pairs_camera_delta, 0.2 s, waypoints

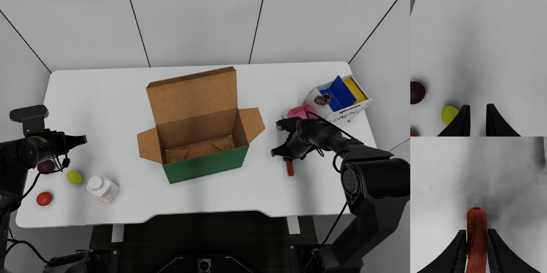R 274 66 905, 1 39 92, 99 -15 6, 17. L -369 14 711, -10 -10 99, 98 -19 9, 12. Camera 880, 0 -42 -91

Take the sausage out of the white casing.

R: position x=-1 y=+5 z=+9 rotation rx=-0.4 ry=-0.2 rz=+0.7 grip=-14 | L: position x=+0 y=+0 z=+0 grip=-1
